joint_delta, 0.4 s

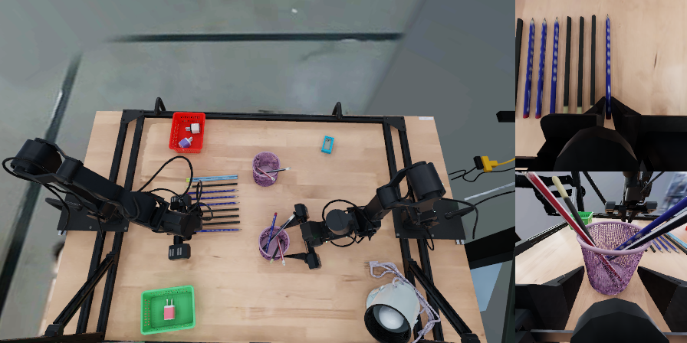R joints 14 113 23 71 1 -1, -83 -63 50, -19 91 -36, 98 20 0, 77. L joints -16 77 28 -19 -9 -20, -49 211 17, 4 -39 -92, -100 -8 -1, 6. Camera -292 24 1036, 40 -1 -92, 2 -100 2

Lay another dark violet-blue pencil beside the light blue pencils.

R500500500500500500460 L499502495504500499494
